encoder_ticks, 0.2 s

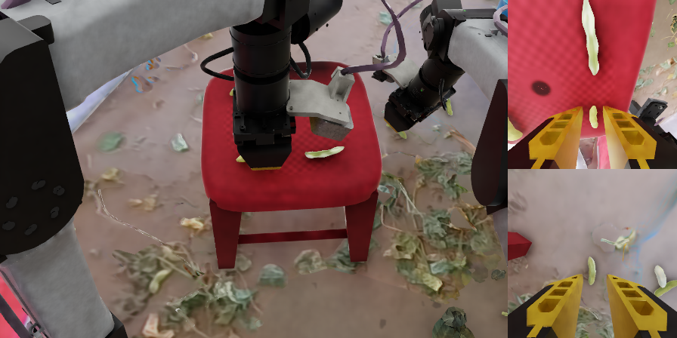R joints 12 163 143 -60 -9 -40, 545 -91 38, 13 19 -97, 80 -60 -1, 31. L joints -25 103 88 -80 3 49, 279 100 241, -9 -1 -100, -95 -28 9, 27. Camera -24 7 687, 51 19 -84, 25 -97 -6
2190,3906,3676,1366,1944,1591,31,1764,3216,3053,1138,2077,2601,27

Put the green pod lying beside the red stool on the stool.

2189,3938,3684,1374,1940,1597,29,1764,3216,3053,1138,2077,2601,28
